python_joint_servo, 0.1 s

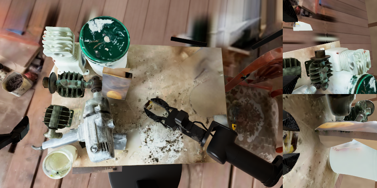R joints -14 -35 61 -101 -27 12 -4, 375 63 39, 53 71 -46, 80 -60 0, 46. L joints -25 128 -72 -119 93 -8 -14, 330 535 255, 65 -14 -74, -21 -98 0, 105. Camera 288 199 859, 17 -12 -98, -1 -99 12
right.servo_j([-0.241, -0.602, 1.060, -1.763, -0.475, 0.209, -0.068])
right.gripper.move(0.046)
left.servo_j([-0.434, 2.227, -1.257, -2.071, 1.616, -0.135, -0.246])
left.gripper.move(0.105)

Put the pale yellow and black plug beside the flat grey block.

right.servo_j([-0.267, -0.550, 1.100, -1.750, -0.446, 0.239, -0.050])
right.gripper.move(0.000)
